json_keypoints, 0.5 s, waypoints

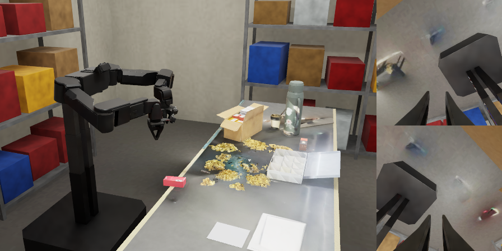R 546 -99 100, 0 1 -100, 60 -80 -1, 15. L 497 143 96, -1 0 -100, -52 -86 0, 21. Base. Camera 1253 -1675 792, -30 89 -34, 95 32 0
{"right": {"points": [546.4, -99.6, 220.4, 535.7, -84.4, 100.5, 556.9, -112.8, 100.2]}, "left": {"points": [498.6, 143.2, 216.1, 486.8, 125.8, 96.1, 508.1, 161.1, 96.0]}, "base": [0.0, 0.0, 0.000]}

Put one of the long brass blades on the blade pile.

{"right": {"points": [546.6, -99.7, 220.4, 535.5, -84.2, 100.5, 557.1, -113.1, 100.2]}, "left": {"points": [498.7, 143.4, 215.9, 486.6, 125.6, 96.0, 508.3, 161.8, 95.9]}, "base": [24.9, -0.9, -0.003]}
